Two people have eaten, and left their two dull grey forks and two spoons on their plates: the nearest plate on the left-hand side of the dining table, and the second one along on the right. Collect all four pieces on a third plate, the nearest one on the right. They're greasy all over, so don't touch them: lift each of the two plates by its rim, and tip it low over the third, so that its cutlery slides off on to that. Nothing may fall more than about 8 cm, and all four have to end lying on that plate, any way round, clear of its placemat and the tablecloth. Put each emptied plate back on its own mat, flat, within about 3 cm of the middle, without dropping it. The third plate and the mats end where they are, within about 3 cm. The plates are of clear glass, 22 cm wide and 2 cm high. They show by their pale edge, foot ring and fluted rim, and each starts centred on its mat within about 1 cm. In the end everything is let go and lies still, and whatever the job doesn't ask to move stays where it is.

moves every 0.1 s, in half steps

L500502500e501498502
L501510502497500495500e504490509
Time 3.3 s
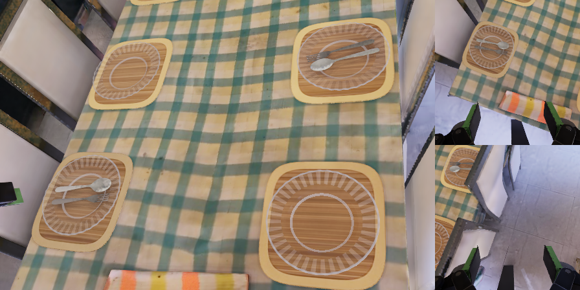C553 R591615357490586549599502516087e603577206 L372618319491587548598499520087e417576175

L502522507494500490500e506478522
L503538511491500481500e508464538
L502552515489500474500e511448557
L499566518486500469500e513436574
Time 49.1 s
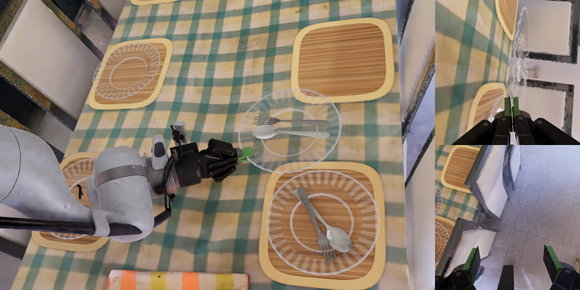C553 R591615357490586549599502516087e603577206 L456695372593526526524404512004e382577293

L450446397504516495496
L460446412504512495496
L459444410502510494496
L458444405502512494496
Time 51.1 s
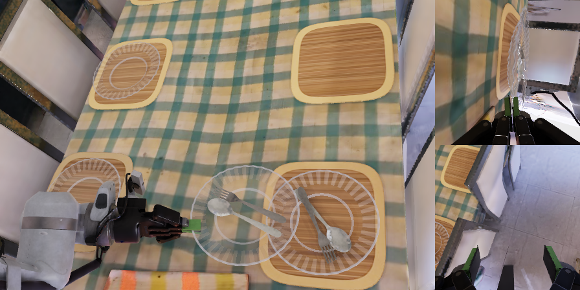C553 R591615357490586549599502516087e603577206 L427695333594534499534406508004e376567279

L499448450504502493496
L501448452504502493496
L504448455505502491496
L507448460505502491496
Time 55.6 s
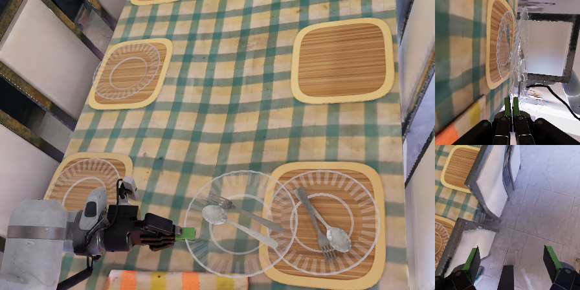C553 R591615357490586549599502516087e603577206 L426689327595531498531405506004e378563273

L500528500502500515496
L502528499501500517496
L504522499501502517496
L505514497501502517496
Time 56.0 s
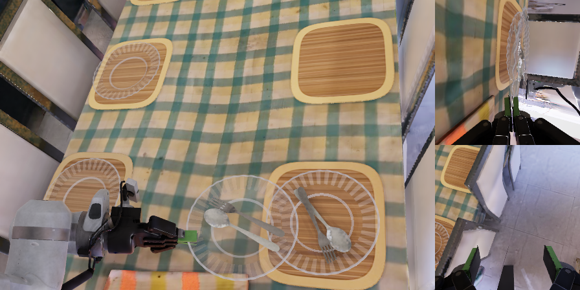C553 R591615357490586549599502516087e603577206 L426693327593537499537407506004e379562273

L507506498502502515496
L506500500500502515496
L506494500500502516496
L506488500498502516496
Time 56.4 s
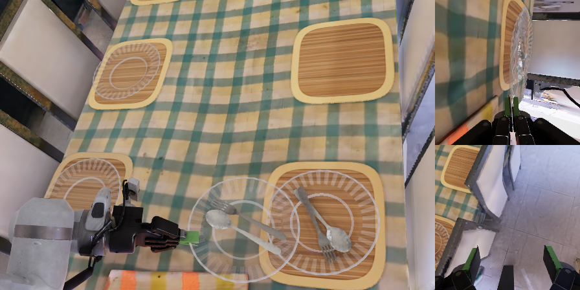C553 R591615357490586549599502516087e603577206 L427694327590543499543410504004e382560271

L508484500495500517496
L510482501495500519496
L510480503495500519496
L510476503495500519496
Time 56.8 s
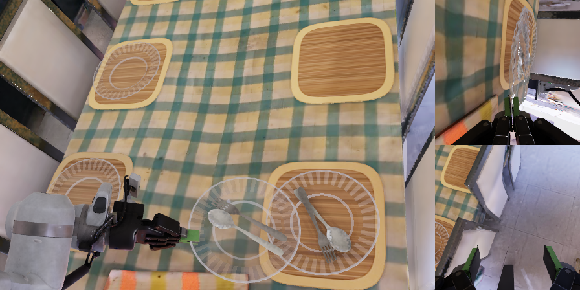C553 R591615357490586549599502516087e603577206 L427692327587549498549413504004e386558268

L510474503495498519496
L507474504495498519496
L507474504495498517496
L509474505495498517496
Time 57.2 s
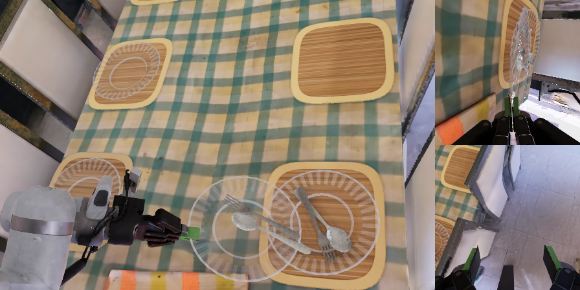C553 R591615357490586549599502516087e603577206 L429689327583555498555417506004e392554262

L509474505495500517496
L511476505495500519496
L510474507495500519496
L509474505495500519496
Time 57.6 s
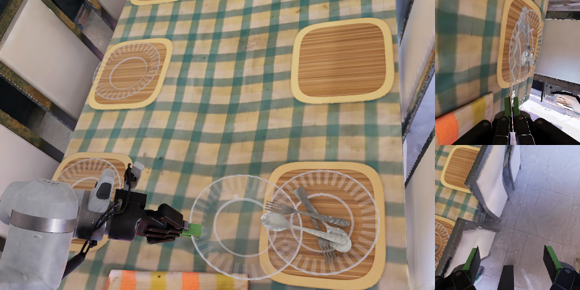C553 R591615357490586549599502516087e603577206 L431686327580560497560421507004e396552257

L509470505495500519496
L509468505496500522496
L509466505495502524496
L511462505494502528496
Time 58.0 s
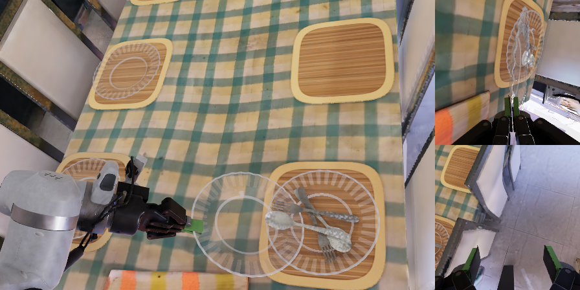C553 R591615357490586549599502516087e603577206 L433682327575566497566425509004e401550251

L513460506494502529496
L515456506496502530496
L516456509496502530496
L516456509497502532496
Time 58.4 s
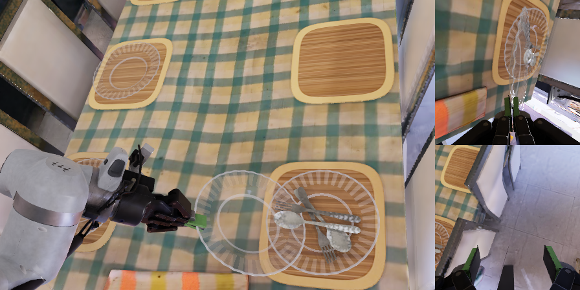C553 R591615357490586549599502516087e603577206 L436677327568573494574433511004e408549244

L516456511497500532496
L517456513497500532496
L513464514499500525496
L506472516501500517496
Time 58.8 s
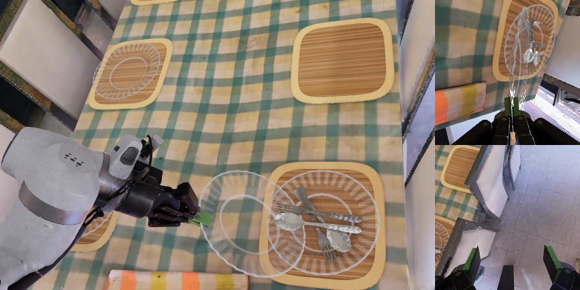C553 R591615357490586549599502516087e603577206 L439673327559581492581442512004e413549237

L499480518501500511496
L495486517502500507496
L495488517502500507496
L495488517502500507496
L495488519502500507496
L495488519502500507496
L495488519502500507496
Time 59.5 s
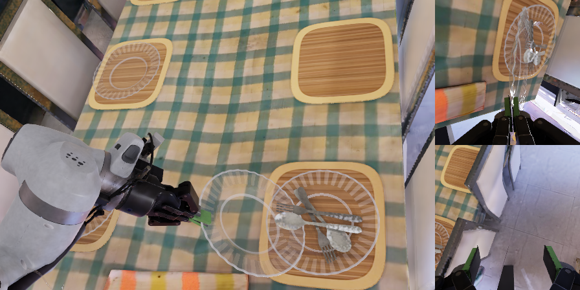C553 R591615357490586549599502516087e603577206 L439673326558581492582443512004e413549235

L495488517502500507496
L495488517502500507496
L497486518
L500484516
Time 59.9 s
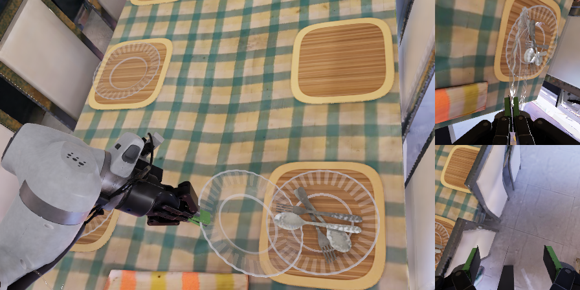C553 R591615357490586549599502516087e603577206 L439673327557582492582444512004e413549235

L500484516
L500484516
L480482513
L458480509
L431480504502500501496
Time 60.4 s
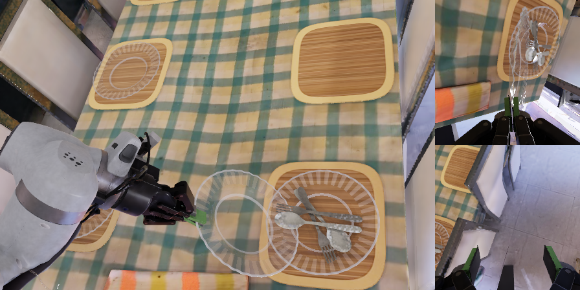C553 R591615357490586549599502516087e603577206 L436673327555583492583446511004e413549235

L414480497
L403482492502500494496
L397486488502502492496
L418488490502502492496
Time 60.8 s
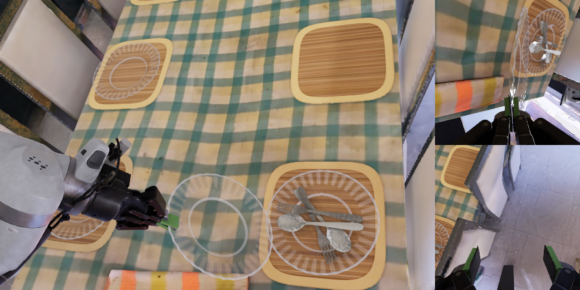C553 R591615357490586549599502516087e603577206 L424672326556583493583445513004e412549235

L431500510504500487496
L440510531506496479496
L476518558506492477496
L507526581506490472496
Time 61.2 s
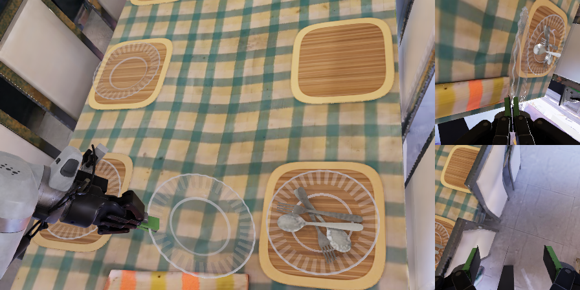C553 R591615357490586549599502516087e603577206 L414671327560580498579441514004e409549237

L538530602506488471496
L536526589505492476496
L546528590504492478496
L554528590505490481496
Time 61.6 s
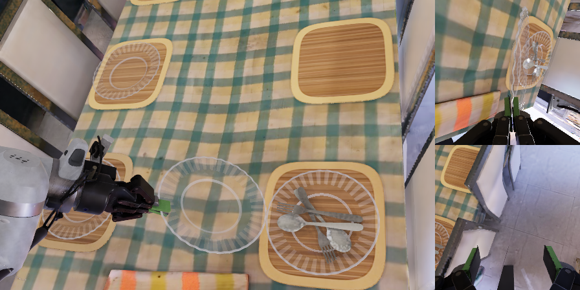C553 R591615357490586549599502516087e603577206 L419674337568574503572433518004e403549247

L562526598508488479496
L552524581507492483496
L554526581507492483496
L557526586507490483496
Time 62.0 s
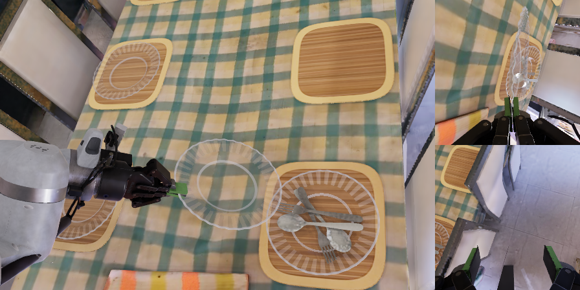C553 R591615357490586549599502516087e603577206 L427676346572569509567428519004e400551254

L563528594507488483496
L553526579506492485496
L556528582506492485496
L557530584506490485496
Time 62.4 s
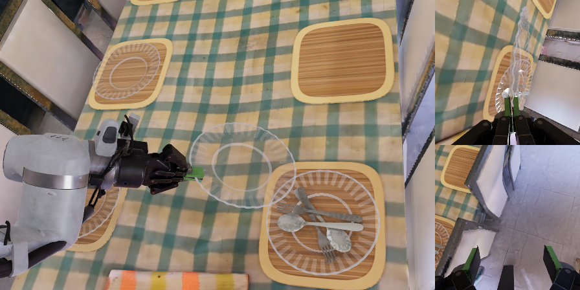C553 R591615357490586549599502516087e603577206 L435677355574565514562425521004e398553260

L565530595506486485496
L555528580506490487496
L557530580506490487496
L560530583508488488496
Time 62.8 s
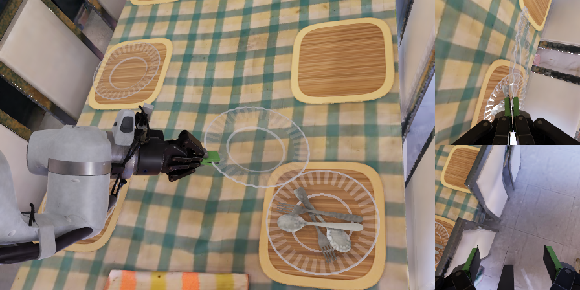C553 R591615357490586549599502516087e603577206 L442679364576562519558422522004e396556267

L565532593508486488496
L553530577505490489496
L557532578505490489496
L558532583505488489496
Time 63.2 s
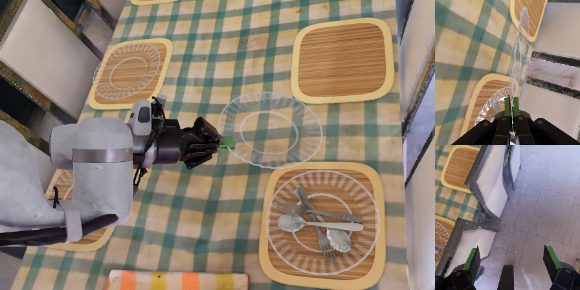C553 R591615357490586549599502516087e603577206 L450681373577559525554419523004e396559274

L564532590507486490496
L552530575505490491496
L556532576505490491496
L559534581505488491496
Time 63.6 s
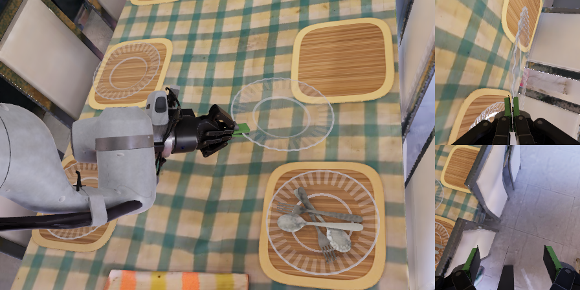C553 R591615357490586549599502516087e603577206 L457682380578556529551417524004e396563280

L563534588507486491496
L572536593506486493496
L575538596506486493496
L572538593504486493496
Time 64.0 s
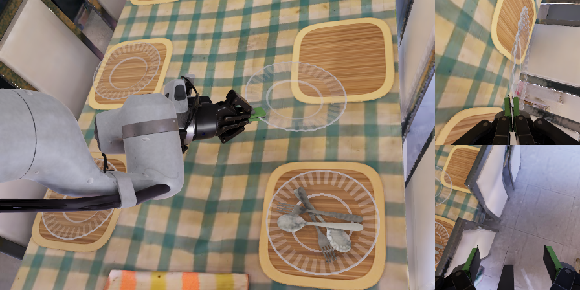C553 R591615357490586549599502516087e603577206 L467683391577553535547416525004e398569288

L569540594504484493496
L569542596504484493496
L562542590504484495496
L564544590504486495496
